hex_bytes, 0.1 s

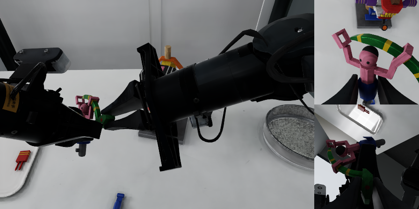R -62 208 216, -87 49 10, 18 50 -85, 12. L -128 259 240, 33 81 49, 92 -18 -34, 23. Camera 470, -1 65 76, 100 1 0

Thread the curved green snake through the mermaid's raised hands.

800800800800800800FFF8008008007F77FF80AFFF
